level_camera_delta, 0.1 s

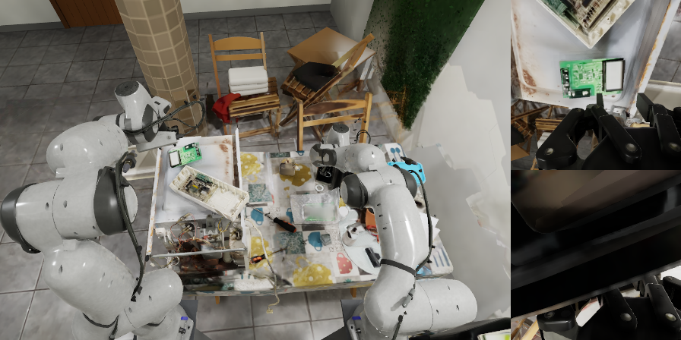R 348 1293 863, 0 100 0, -61 0 -80, 37. L -353 897 732, 5 98 19, -97 9 -23, 52. Camera 1319, -1 83 56, 100 1 0

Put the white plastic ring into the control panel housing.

R502487495499500499464 L500500500500500500501
